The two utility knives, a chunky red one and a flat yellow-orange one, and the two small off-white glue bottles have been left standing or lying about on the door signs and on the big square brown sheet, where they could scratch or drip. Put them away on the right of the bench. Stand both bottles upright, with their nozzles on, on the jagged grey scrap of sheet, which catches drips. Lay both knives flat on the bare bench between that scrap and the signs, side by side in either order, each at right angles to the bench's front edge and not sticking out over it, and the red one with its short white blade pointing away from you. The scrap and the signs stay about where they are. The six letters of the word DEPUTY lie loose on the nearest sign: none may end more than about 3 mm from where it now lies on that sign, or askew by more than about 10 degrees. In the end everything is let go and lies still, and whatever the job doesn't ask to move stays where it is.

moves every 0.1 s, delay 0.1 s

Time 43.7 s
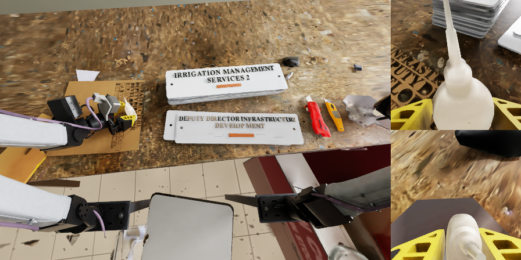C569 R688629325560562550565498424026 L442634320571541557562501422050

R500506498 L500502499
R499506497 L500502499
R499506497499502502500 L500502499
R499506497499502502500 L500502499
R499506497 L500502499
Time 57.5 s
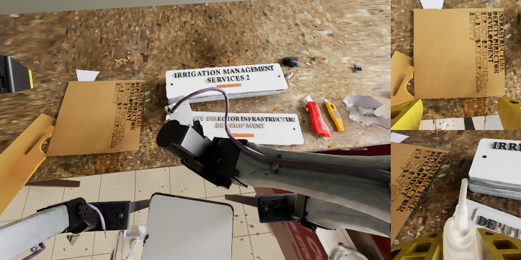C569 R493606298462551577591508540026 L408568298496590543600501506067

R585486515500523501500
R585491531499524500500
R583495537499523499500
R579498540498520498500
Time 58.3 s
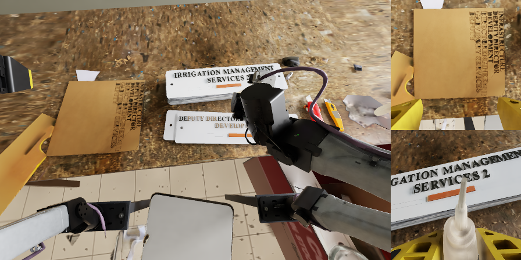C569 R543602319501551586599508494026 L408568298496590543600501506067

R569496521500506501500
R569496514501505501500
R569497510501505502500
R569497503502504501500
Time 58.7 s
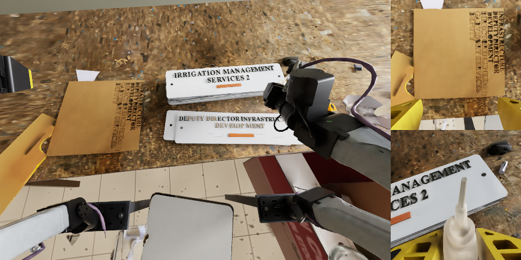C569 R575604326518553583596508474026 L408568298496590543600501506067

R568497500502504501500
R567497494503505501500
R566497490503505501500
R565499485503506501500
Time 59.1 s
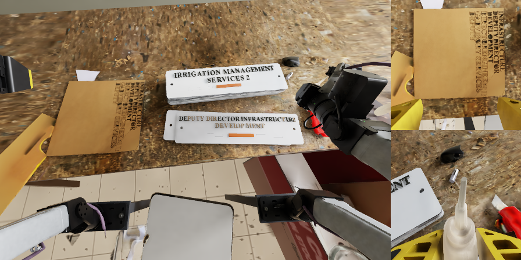C569 R602606324530554579591509460026 L408568298496590543600501506067

R565500481503507500500
R565504484503508500500
R565508487502509500500
R568511498502509500500
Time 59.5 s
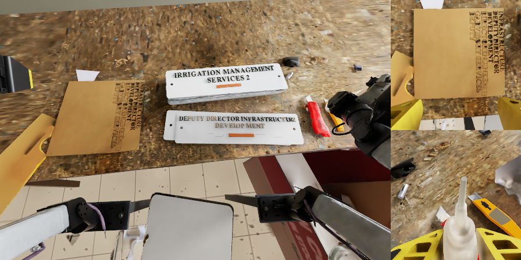C569 R627609315544554572582509443026 L408568298496590543600501506067

R571506509503510499500
R576498522506510497500
R580492528508511495500
R576494528508511495500
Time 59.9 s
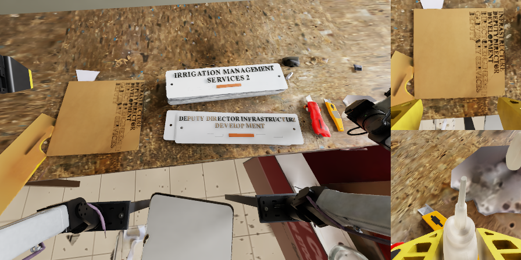C569 R651618316553558563572509431026 L408568298496590543600501506067

R570500524506511496500
R552507518505508497500
R537512513505507497500
R520513508504504498500
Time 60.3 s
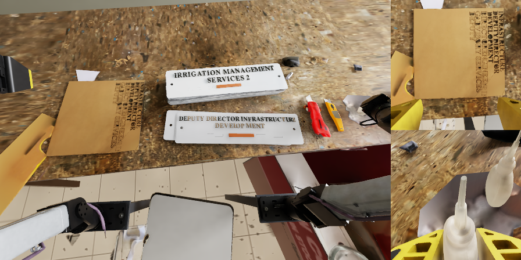C569 R669624322560555558565509425026 L408568298496590543600501506067

R512511507504502498500
R509504506505501498500
R507503505505501498500
R505502504503501499500
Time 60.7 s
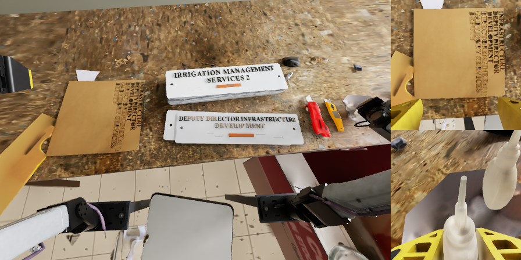C569 R671628323562553558565509424026 L408568298496590543600501506067

R503502502
R502502501
R502502501
R501502501
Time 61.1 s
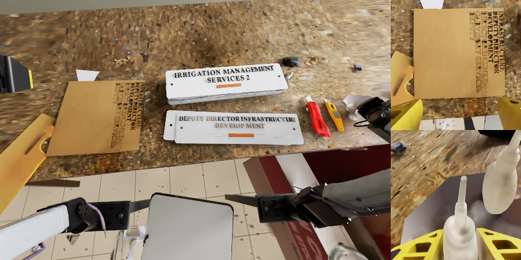C569 R671628323562552558564508424026 L408568298496590543600501506067

R501502501
R501502501
R501502501
R501502500
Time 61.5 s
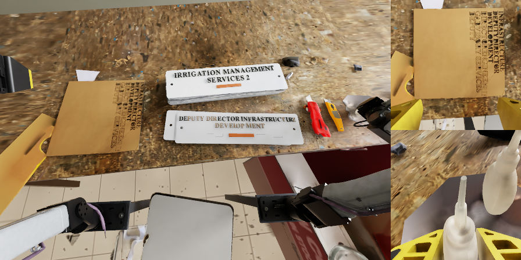C569 R672628323563551559564509424026 L408568298496590543600501506067

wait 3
R499502500
R499502500
R499502500
R499502500500499501514
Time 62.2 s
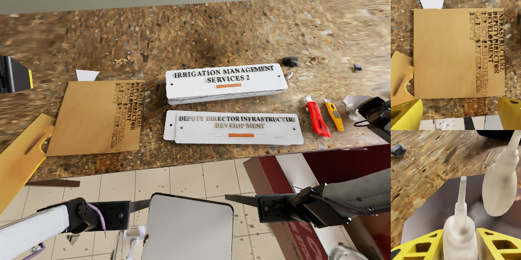C569 R672628324563551559564510424026 L408568298496590543600501506067

R499501500
hold
R499497501500500500491
R499496501
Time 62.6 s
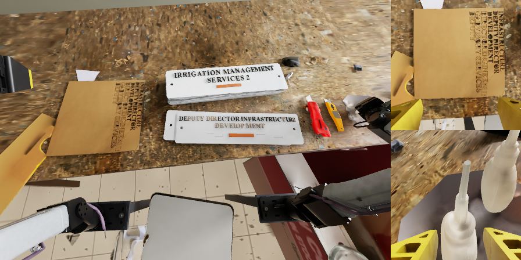C569 R672629323562553558564510423035 L408568298496590543600501506067

R500495501
R500494502501500499514
R500494502501500499514
R501494501501500499508
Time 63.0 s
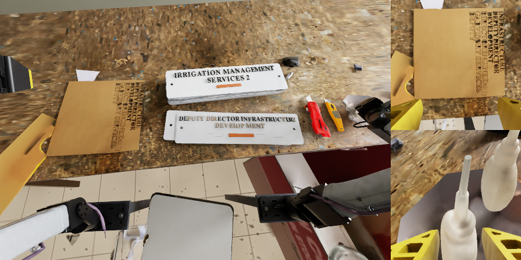C569 R672629323562553558564510423043 L408568298496590543600501506067

R501494501
R501494501
R501495501
R501495500
R500495500
R500495501
R500496501
R500498500
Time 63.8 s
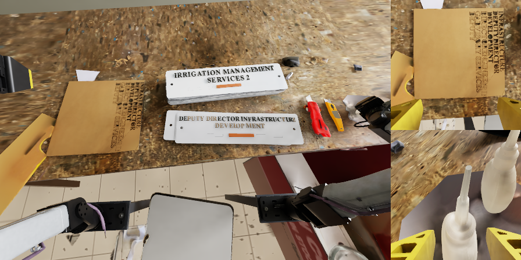C569 R672628323562552558564510423043 L408568298496590543600501506067

hold
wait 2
R492491493
R484482486
R468471479498496500500
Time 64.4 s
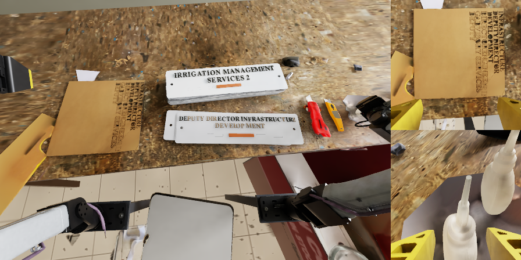C569 R671625322562551559564510424043 L408568298496590543600501506067

R457467475495493502500
R442468479489486504500
R431471484484479506500
R420478488479474507500
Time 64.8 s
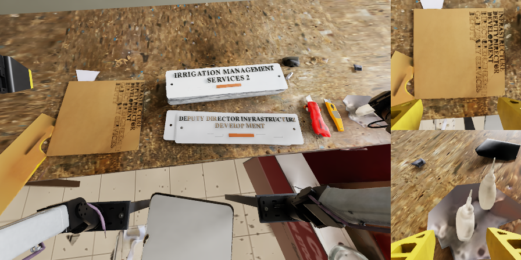C569 R658604316560549564570508429043 L408568298496590543600501506067

R415485487475471509500
R415484486474471510500
R416480486474470509500
R415479483473470509500
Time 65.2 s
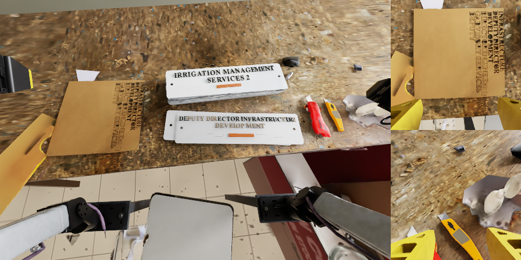C569 R635589315540560569587500450043 L408568298496590543600501506067

R415480481472471509500
R415481478472471509500
R416480476472471508500
R421481474472473507500
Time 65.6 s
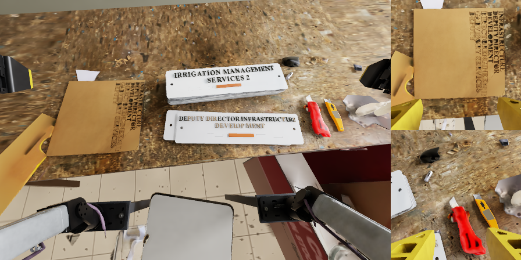C569 R610573314517572567598497479043 L408568298496590543600501506067

R426482475472474506500
R443494477473480505500
R457503479475485504500
R477513481480492503500
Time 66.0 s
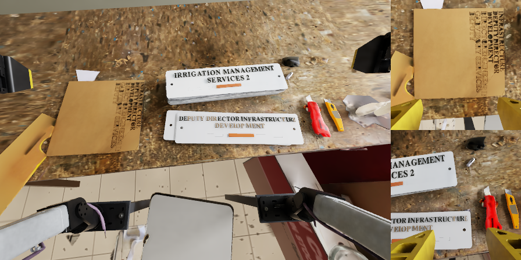C569 R589561311499582558600499504043 L408568298496590543600501506067

R489517486484496502500
R497517490488498501500
R498514495491498500500
R499512499493498500500
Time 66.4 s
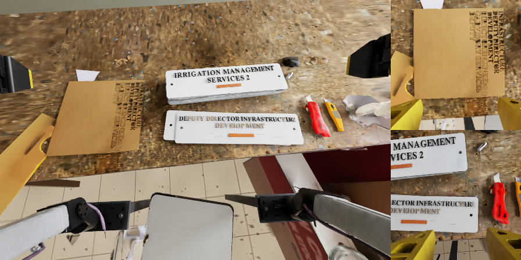C569 R586562308496586551600500506043 L408568298496590543600501506067

R499511500494498500500
R499509501495498500500
R499506500497499499500
R499502500
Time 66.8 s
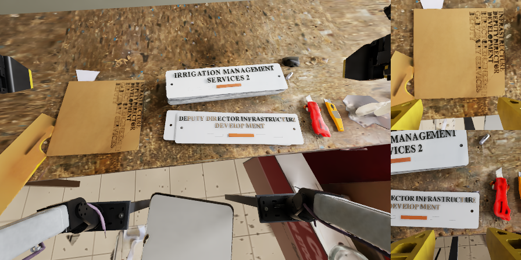C569 R586565308496588547600501507043 L408568298496590543600501506067

hold
hold
hold
hold
